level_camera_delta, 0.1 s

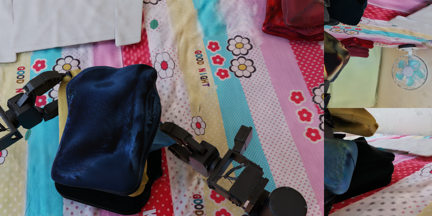R 4 746 288, -74 28 61, 22 96 -18, 69. L -238 678 405, 75 9 65, 6 -100 6, 82. Camera 819, 0 90 44, 100 0 0

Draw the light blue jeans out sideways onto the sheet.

R498496504502500503488 L503500502500500500500
